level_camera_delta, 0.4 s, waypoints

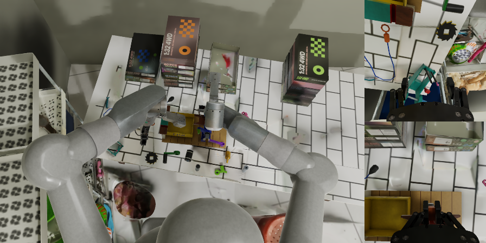R 126 1094 509, 4 86 51, 100 0 -9, 11. L -134 1075 391, -21 98 -2, 8 -1 -100, 65. Camera 1236, 1 93 38, 100 -2 0

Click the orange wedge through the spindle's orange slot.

R501508499500500500489 L500500500500500500501
